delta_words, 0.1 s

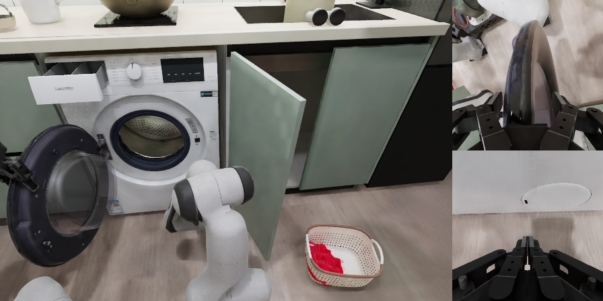R -167 1030 832, -17 87 46, 98 13 12, 2. L -563 525 500, 28 96 -1, -93 27 26, 64. Camera 1157, 0 62 78, 100 0 0

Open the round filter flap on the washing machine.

R left 23 down 20 away 27 tipaway 3 tipleft 2 close 1 L up 2 tipaway 0
